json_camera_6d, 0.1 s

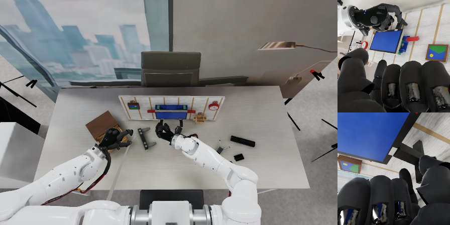R -41 73 1236, -3 -61 79, 99 9 10, 22, tips -17 -132 192, -8 -160 191, -19 -118 105, -9 -115 98, 5 -116 88. L -189 129 1009, 86 18 47, 3 -95 31, 23, tips -18 140 199, -12 165 191, -13 122 113, 1 121 103, 13 122 91. Camera 1233, -2 -45 -89
{"right": {"position": [-0.041, 0.073, 1.236], "rotation": [0.133, -0.789, -0.600, 0.991, 0.088, 0.104], "gripper": 0.022, "thumb": [-0.017, -0.132, 0.192], "index": [-0.008, -0.160, 0.191], "middle": [-0.019, -0.118, 0.105], "ring": [-0.009, -0.115, 0.098], "little": [0.005, -0.116, 0.088]}, "left": {"position": [-0.189, 0.129, 1.009], "rotation": [-0.506, 0.255, 0.824, 0.030, -0.950, 0.312], "gripper": 0.023, "thumb": [-0.018, 0.140, 0.199], "index": [-0.012, 0.165, 0.191], "middle": [-0.013, 0.122, 0.113], "ring": [0.001, 0.121, 0.103], "little": [0.013, 0.122, 0.091]}}

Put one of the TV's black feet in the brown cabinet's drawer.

{"right": {"position": [-0.044, 0.073, 1.236], "rotation": [0.130, -0.789, -0.600, 0.991, 0.082, 0.107], "gripper": 0.025, "thumb": [-0.017, -0.133, 0.191], "index": [-0.007, -0.159, 0.190], "middle": [-0.019, -0.118, 0.105], "ring": [-0.009, -0.115, 0.098], "little": [0.005, -0.116, 0.088]}, "left": {"position": [-0.189, 0.128, 1.009], "rotation": [-0.506, 0.255, 0.824, 0.030, -0.950, 0.312], "gripper": 0.025, "thumb": [-0.017, 0.140, 0.199], "index": [-0.012, 0.165, 0.191], "middle": [-0.013, 0.122, 0.113], "ring": [0.001, 0.121, 0.103], "little": [0.013, 0.122, 0.090]}}
